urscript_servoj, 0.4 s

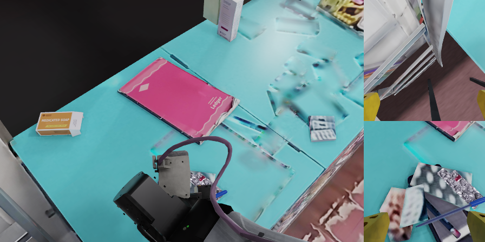R joints 50 104 69 -23 33 39, 345 -38 109, 70 -1 -71, 2 -100 4, 76. L joints 12 78 97 -84 6 11, 273 351 307, 43 -1 -90, -1 -100 1, 94. Camera 68 -33 698, 61 -4 -79, -7 -100 0
servoj([0.8759, 1.8223, 1.1995, -0.3996, 0.5814, 0.6734]) # right
rq_move(50) # right
servoj([0.2062, 1.3557, 1.6936, -1.4721, 0.0995, 0.1887]) # left
rq_move(0) # left

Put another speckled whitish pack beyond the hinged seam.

servoj([0.8699, 1.9336, 1.2318, -0.2545, 0.5988, 0.6623]) # right
rq_move(63) # right
